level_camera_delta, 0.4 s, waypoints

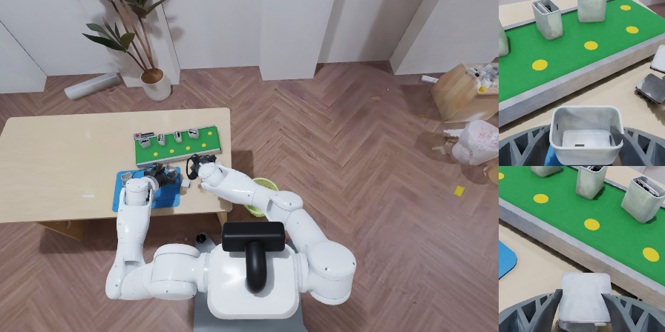R -247 1153 611, -42 66 63, 74 -15 65, 36. L -373 1148 566, 25 64 72, 95 -1 -32, 46. Camera 1227, -1 89 46, 100 1 0

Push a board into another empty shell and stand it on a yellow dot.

R516464493535419456493 L596442458500572501494
